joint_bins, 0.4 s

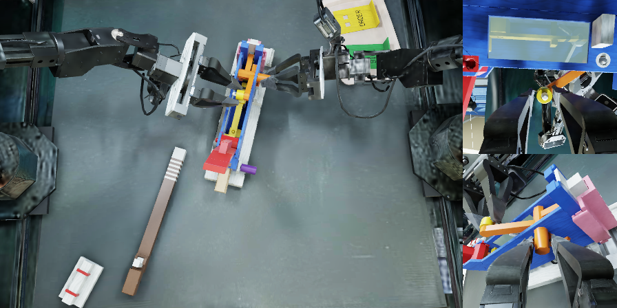R joints -34 4 57 -37 -52 59, 133 -69 124, 7 97 -24, 73 -21 -65, 15. L joints 27 5 34 -94 36 -65, 90 -7 163, -24 -86 -46, 97 -25 -4, 16. Camera -199 8 874, 24 0 -97, -4 -100 -1

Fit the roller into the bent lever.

128 128 128 128 128 128 132 128 128 130 123 128 132 112
